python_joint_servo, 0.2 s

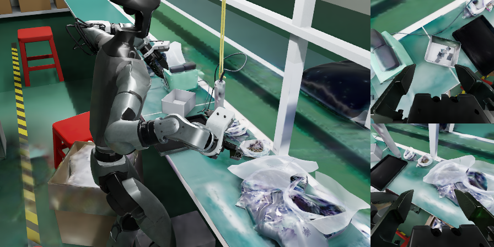R joints 23 -52 -61 -9 29 34 82, 172 -343 191, 67 42 -61, 49 -87 -5, 82. L joints 58 85 60 -14 -64 32 -39, 216 300 143, 52 -33 -79, -52 -85 1, 81. Camera -209 -1061 746, 30 80 -51, 93 -36 0
right.servo_j([0.406, -0.907, -1.057, -0.158, 0.502, 0.597, 1.427])
right.gripper.move(0.082)
left.servo_j([1.007, 1.491, 1.048, -0.252, -1.123, 0.562, -0.684])
left.gripper.move(0.081)

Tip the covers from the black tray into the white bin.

finish()
